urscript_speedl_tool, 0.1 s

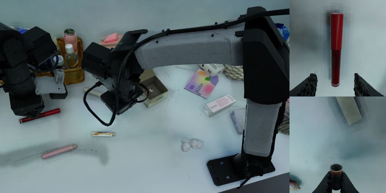R -3 535 323, -3 100 6, 72 -2 70, 12. L -245 523 298, -5 100 -2, 43 1 -90, 44. Camera 574, 11 81 57, 99 -13 0

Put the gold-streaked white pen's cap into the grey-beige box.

speedl(in_tool([-0.004, 0.146, -0.019, 0.03, 0.03, -0.27]), a=5) # right
rq_move(255) # right
speedl(in_tool([0.000, 0.000, 0.000, 0.00, 0.00, 0.00]), a=5) # left
rq_move(133) # left
